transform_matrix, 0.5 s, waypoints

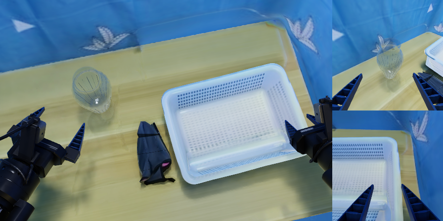R 293 -416 141, 71 -5 -71, -8 -100 -1, 55. L 485 130 206, 68 -62 -40, -68 -74 0, 101. Camera 180 -15 1037, 28 -11 -96, -36 -93 0
right matrix: 0.703 -0.079 0.706 0.293 -0.065 -0.997 -0.048 -0.416 0.708 -0.012 -0.706 0.141; gripper: 0.055
left matrix: 0.289 -0.676 0.678 0.485 -0.271 -0.737 -0.620 0.130 0.918 -0.005 -0.396 0.206; gripper: 0.101

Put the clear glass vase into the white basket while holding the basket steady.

right matrix: 0.724 -0.093 0.683 0.290 -0.070 -0.996 -0.061 -0.427 0.686 -0.004 -0.728 0.138; gripper: 0.054
left matrix: 0.281 -0.700 0.657 0.492 -0.281 -0.714 -0.641 0.123 0.917 -0.005 -0.398 0.210
